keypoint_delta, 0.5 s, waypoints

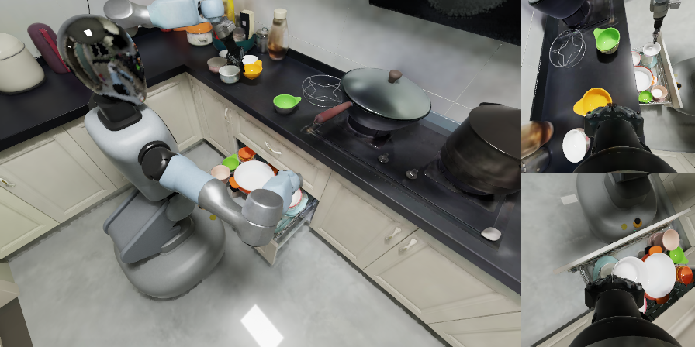R 44 1004 556, -22 96 16, -30 -23 93, 3. L -75 603 1106, 40 92 -2, -73 30 -62, 2. Camera 1334, 1 79 61, 100 -1 0

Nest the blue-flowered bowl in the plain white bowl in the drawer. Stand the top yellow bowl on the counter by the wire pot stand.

R499560490500499504504501496 L539501544507497513497499511
